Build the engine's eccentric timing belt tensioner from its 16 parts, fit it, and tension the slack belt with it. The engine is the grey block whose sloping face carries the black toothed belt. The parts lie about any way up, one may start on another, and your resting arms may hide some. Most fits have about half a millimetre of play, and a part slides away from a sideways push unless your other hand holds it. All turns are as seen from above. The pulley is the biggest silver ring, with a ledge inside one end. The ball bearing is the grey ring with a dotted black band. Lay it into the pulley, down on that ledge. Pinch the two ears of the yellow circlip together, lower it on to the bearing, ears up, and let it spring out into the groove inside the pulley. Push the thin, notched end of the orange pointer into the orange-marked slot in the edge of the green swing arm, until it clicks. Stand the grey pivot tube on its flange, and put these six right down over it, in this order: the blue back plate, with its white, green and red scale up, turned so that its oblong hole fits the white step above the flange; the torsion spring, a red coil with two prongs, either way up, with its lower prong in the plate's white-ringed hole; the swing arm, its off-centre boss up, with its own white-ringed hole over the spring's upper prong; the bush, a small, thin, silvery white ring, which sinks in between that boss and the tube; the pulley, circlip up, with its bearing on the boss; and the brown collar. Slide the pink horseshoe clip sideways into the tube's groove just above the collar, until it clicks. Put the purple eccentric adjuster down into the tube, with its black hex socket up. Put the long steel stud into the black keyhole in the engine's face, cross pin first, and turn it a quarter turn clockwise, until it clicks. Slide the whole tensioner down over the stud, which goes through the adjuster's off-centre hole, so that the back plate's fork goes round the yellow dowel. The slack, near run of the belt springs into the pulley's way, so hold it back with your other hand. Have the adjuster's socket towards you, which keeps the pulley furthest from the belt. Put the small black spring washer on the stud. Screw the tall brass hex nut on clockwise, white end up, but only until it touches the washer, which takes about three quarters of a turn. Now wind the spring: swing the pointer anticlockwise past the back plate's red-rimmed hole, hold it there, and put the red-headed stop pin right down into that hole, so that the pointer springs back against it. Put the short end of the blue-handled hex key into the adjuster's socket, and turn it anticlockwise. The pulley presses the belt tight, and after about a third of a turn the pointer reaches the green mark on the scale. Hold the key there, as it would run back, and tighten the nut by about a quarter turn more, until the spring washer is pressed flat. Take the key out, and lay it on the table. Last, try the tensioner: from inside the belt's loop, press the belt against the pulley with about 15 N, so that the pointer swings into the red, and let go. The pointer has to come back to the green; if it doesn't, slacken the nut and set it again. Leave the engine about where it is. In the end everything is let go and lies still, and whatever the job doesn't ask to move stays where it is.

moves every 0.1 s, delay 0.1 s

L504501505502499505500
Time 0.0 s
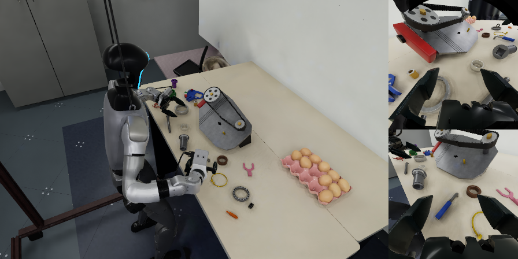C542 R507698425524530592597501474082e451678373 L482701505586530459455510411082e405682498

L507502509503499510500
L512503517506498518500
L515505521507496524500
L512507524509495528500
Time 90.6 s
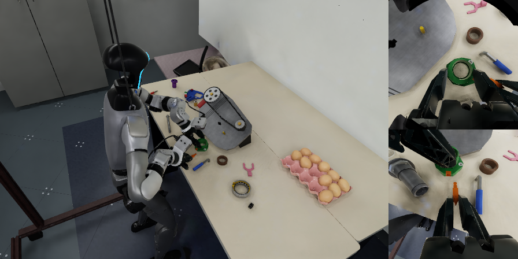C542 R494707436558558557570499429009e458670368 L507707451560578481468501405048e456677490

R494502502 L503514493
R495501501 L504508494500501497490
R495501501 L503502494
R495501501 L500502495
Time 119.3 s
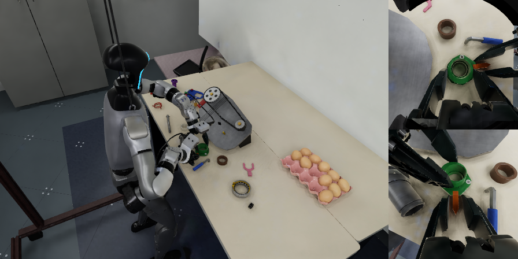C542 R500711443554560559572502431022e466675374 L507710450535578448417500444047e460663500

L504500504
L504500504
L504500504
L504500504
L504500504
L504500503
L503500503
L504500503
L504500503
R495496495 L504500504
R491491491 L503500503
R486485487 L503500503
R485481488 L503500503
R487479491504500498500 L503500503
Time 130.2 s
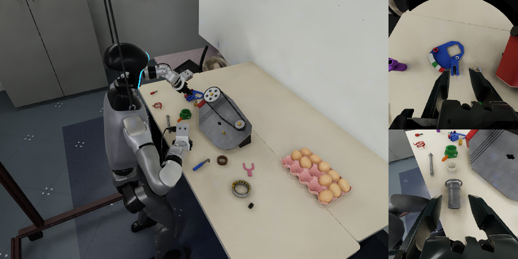C542 R485699453502551586600502496048e474663372 L492703542551576540562500422036e429660518

L500505513504494498500e502511496
L501497511504496498500e501507498
L501491510503497497500
L501489510503497497500
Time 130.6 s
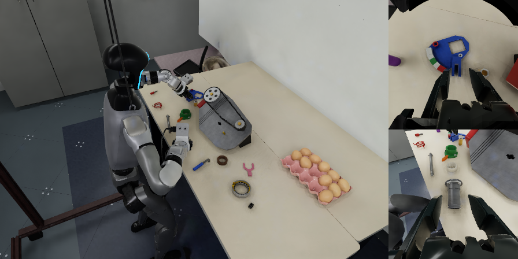C542 R485699453502551586600502496048e474663372 L492706543549576543565501424036e430663517

L501491508503498497500
L501492508503498498500
L502491507503498498500
L502491507502498497500
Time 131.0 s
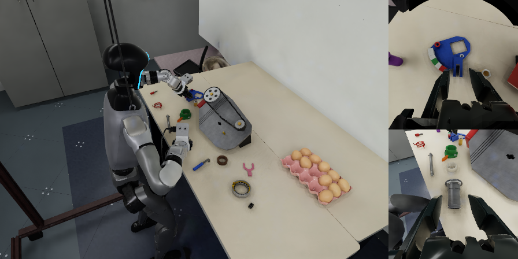C542 R485699453502551586600502496048e474663372 L491706544549576543565502424036e429663516

L502491507502498497500
L502491507502499497500
L502491507502498497500
L502491507503498498500
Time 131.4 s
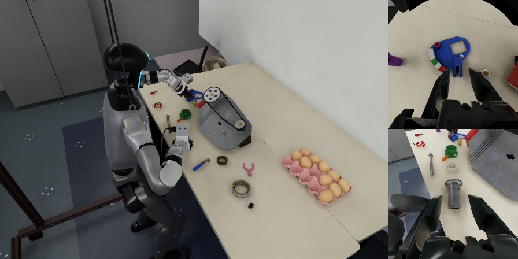C542 R485699453502551586600502496048e474663372 L491706544549576543565501424036e430663517

L501491508503498498500
L502491507503498498500
L502491507502498497500
L502491507502498497500
L502491507502499497500
R499507501 L502493507502500497500
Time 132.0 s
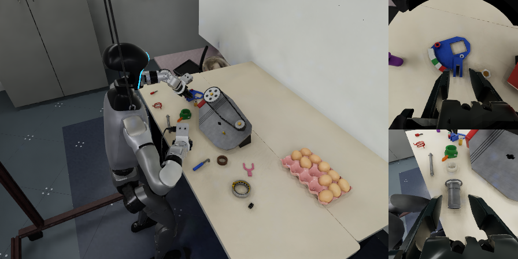C542 R485699453502551586600502496048e474664372 L491706544549576543565501424036e429663516

R499515501501500499500 L502495508503500497500
R499520501 L501497510503500497500
R499522499 L501498509503501497500
R499518499 L501496508503500497500
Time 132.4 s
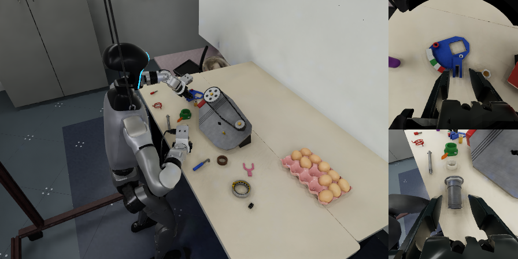C542 R485703454503550587600502496048e473666373 L492707544551576542563500423036e429664516

R499515499 L501494508503499497500
R498509499 L502492508503499497500
R498506499 L502491508503499498500
R498503499 L501491508503498498500
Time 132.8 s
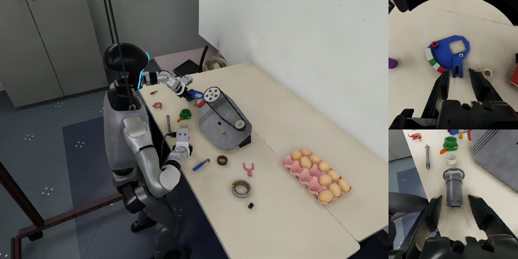C542 R486707453503550586600501496048e472668373 L492708544552575541562499422036e429664516

R498503499 L501491508503498498500
R497502500 L502491508503498498500
R497502500 L502491507503499498500
R497503500 L501491507503498498500
R498502500 L501491507503499498500
R498502500 L502491507503499498500
R498502499 L502491507503499497500
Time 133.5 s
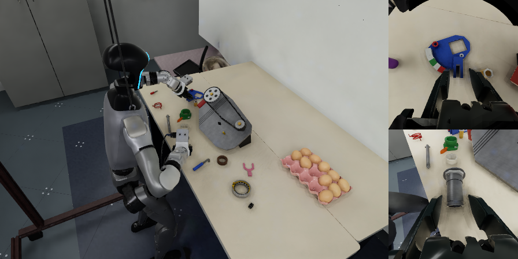C542 R485707453503550587600502496048e472668373 L492708544552575541562500422036e429664516

R498502499 L502491507503498498500
R498502499 L502491507503498498500
R498502499 L502491507503498498500
R498502499 L502492506502499497500
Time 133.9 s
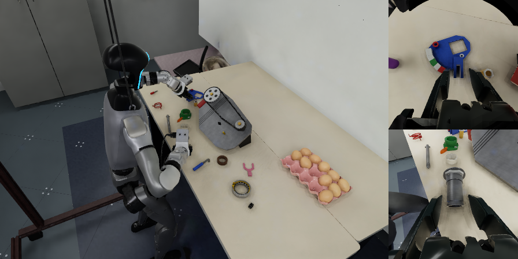C542 R485708453503550586600502496048e472668373 L492708544551575542563501422036e429664516

R499502500 L502492506502499497500
L502491507502499497500
L502490507503499497500
L502490508503498498500
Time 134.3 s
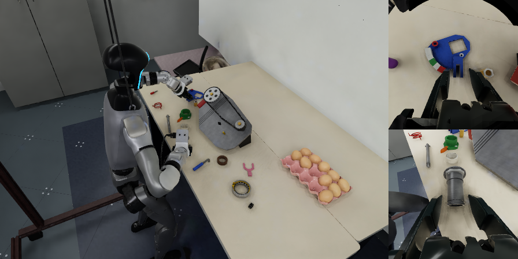C542 R485708453503550586600502496048e472668373 L492708544552575541562500422036e429664516

R499501500500500500460 L502490508503498498500
R499500500500500500460 L502490508503498498500
R500500500500500500466 L501492507502498498500
R499500500500500500470 L502492507502498498500
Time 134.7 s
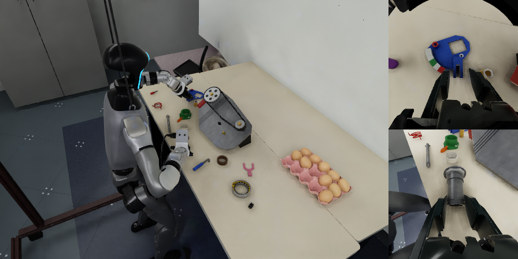C542 R485708453503550586600502496030e472668373 L492708544552575541562500422036e429664516

R499500500500500500470 L502492507502498498500
R499500500500500500470 L502491507503499497500
L502492506503499497500
L502491506503499497500
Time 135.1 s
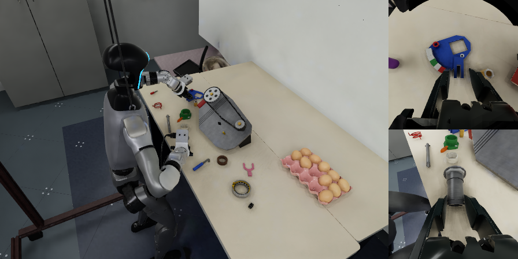C542 R485708453503550586600501496030e472668373 L491708544551575541562500422036e429664516

L503490507503498497500
L502491507502499498500
L502491507502498498500
L502491507502498498500
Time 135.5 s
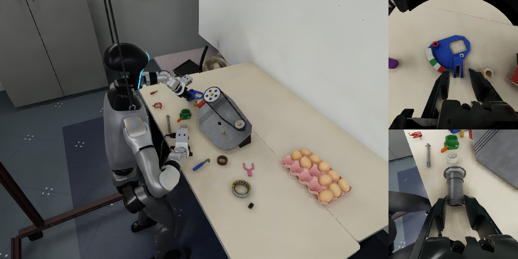C542 R485708453503550586600502496030e472668373 L492708544552575541562500422036e429664516

L502491507503498497500
L502491506503499497500
L503491506502499497500
L503490506502499497500
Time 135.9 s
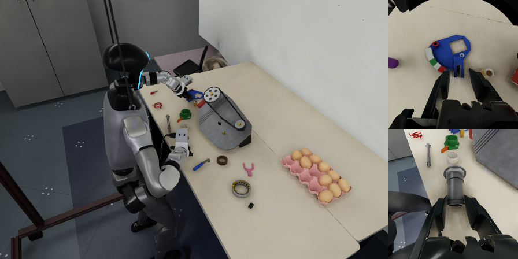C542 R485708453502550586600502496030e472668373 L491708544551575541562500422036e429664516

L502490507503498498500
L502491507503498498500
L502491507503498498500
L503491506502499497500
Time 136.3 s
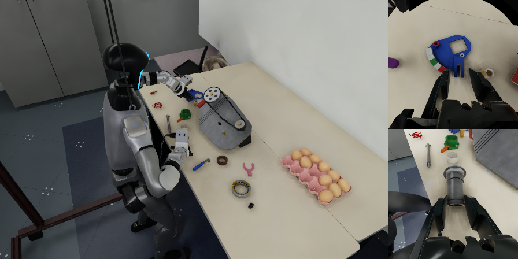C542 R485708453502550586600502496030e472668373 L491708544551575542563501422036e429664516

L503491506502499497500
R500489500 L503491506502499497500
R500479500 L502491507502498498500
R502468502500497497490 L502491507503498498500
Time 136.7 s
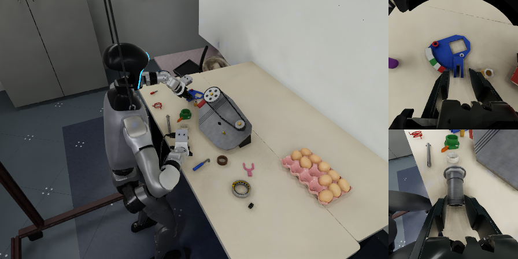C542 R485707453503551586600501496030e473667373 L492708544552575541562500422036e429664516

R504463504500494494490 L502492506502499498500
R507470504499488486490 L502493505
R509479505498483480490 L502493505
R511485505497479475490 L501493506502498498500
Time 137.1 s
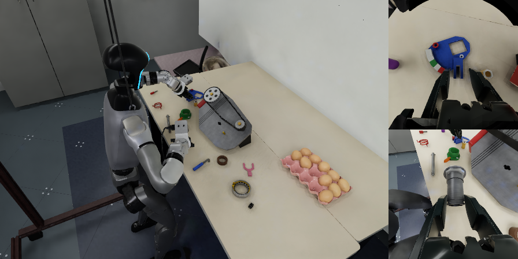C542 R486696454499552585599491507031e477661373 L492708545552575541562500422036e429664516

R513488505496478473490 L501493506502498498500
R514490503495478473490 L501493506502499498500
R515490503495478472490 L501493505
R515490503495478472490 L501494505
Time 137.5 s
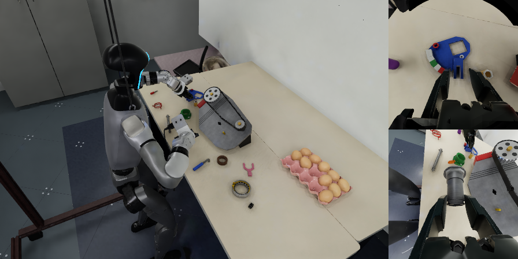C542 R489692456493557582586462534031e481657375 L492708545552575542562500422036e429664516

R515489504496478472490 L501494506502498499500
R516489504496478473490 L501494506502498499500
R516489504496477473490 L501494505
R515490504496477472490 L501495504
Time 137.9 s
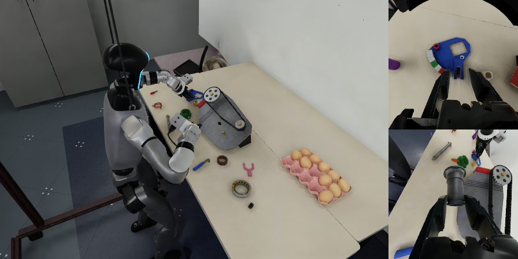C542 R493687457489565576552439560031e485655378 L492707545552575542563500422036e429664516

R514491503496478472490 L501494504
R512494502496478472490 L501494503
R511495502496478472490 L501494503
R508499501496478472490 L502494504
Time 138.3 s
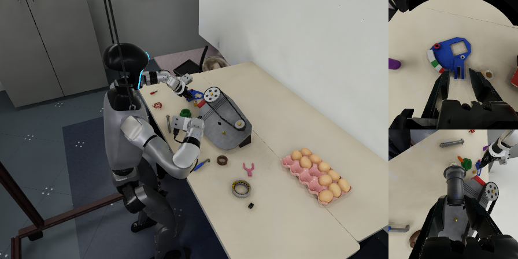C542 R496686458491571569511431572031e488654382 L492707545551575542563501422036e429664516

R507501500496478472490 L501494504
R505503499496478472490 L501495504
R504503500496478472490 L501495504
R503504500497478472490 L501495504
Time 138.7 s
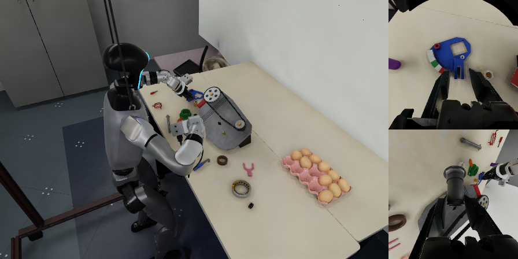C542 R497688458496578563468439573031e490653384 L492707545551575542563501422036e429664516

R504504501497477472490 L501495504
R503503500497477472490 L501495504
R503503501496477472490e503504506 L501495504
R503503500497477472490e502505505 L501495504
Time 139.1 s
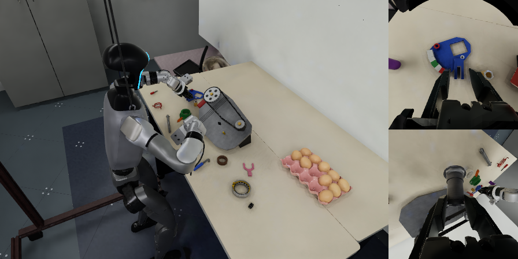C542 R496690457503580560435456562031e491653385 L492707545552575542563501422036e429663516

R505502501498478471490 L501495503
R506502500497479472490 L501496503
R504502502497480474490 L501497502
R505505501498485480490 L501497502
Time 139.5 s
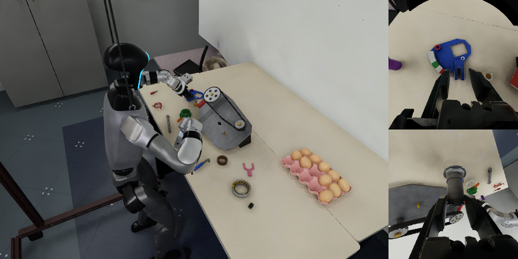C542 R495693457512581558409486538031e491655386 L492707546552574543563500423036e429663517

R505508501499489484490 L500498501
R505512501500495491490 L500498501
R505515502501498495490 L500498501
R506509502
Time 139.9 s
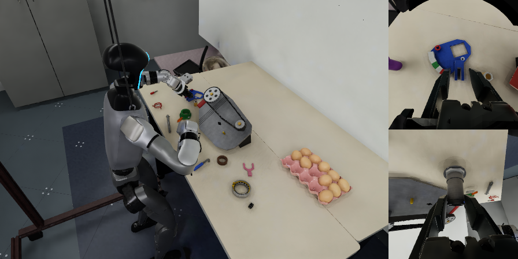C542 R495697456515580558404498529031e491657387 L492707546552574543563500423036e429663517

R507501503 L500498501
R507497503
R505497502
R505497502
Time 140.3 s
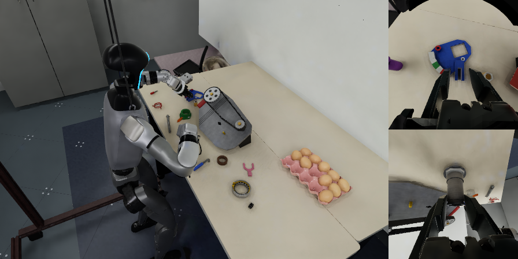C542 R495700456516580558404498528031e490659386 L492706546552574543564501423036e429663517

R505497502
R505497502
R505497502
R505497502
R505497502
R503497502
R502497502
R502497502
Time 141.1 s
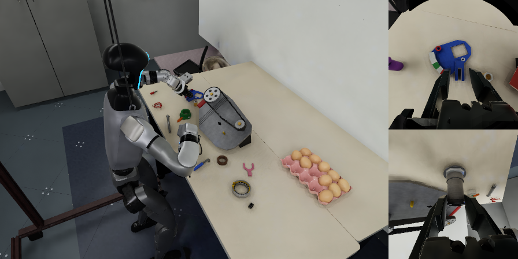C542 R496699457517579558404499529031e490659387 L492706546552573544564501423036e429663517

R502498501
R501498501
R501498501
R501498501
R501498501
R501498501
R501498501
R501498501
R501498501
R501498501
R501499501 L500504499500500500494
R501501501 L500507498500500499494
R501502501 L500509498
R501503500 L499511497
R500505499 L500510498
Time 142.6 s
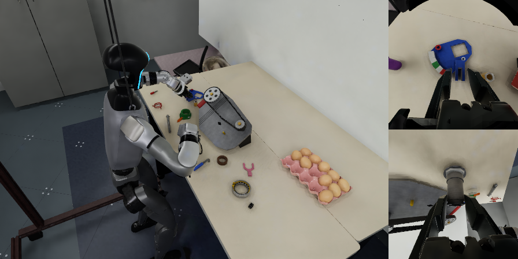C542 R497699457517579559404499529031e490659387 L492707546553573544564500423031e429664516

R499505499 L499511499
R500504500 L499511499
R500502500 L499511499
L498509499
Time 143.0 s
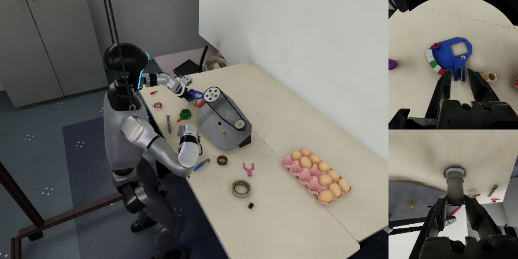C542 R497700457517579559404499529031e490660387 L492710546553572544564499423031e429665516

L498507500
L498505499
L498504499
L499504499
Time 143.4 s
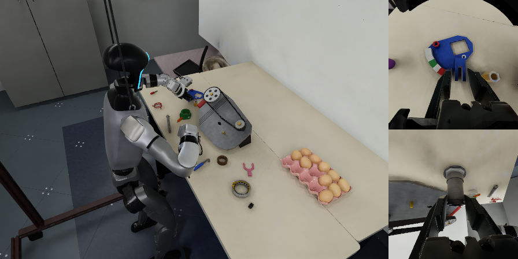C542 R497700457517579559404499529031e490660387 L492711546553572544564500423031e429666516

L499504498
L499504499
L499504499
L499504499
L499504499
L499504499
L499504498
L499504498
L499504498
L499504498
L499502499
L500499501
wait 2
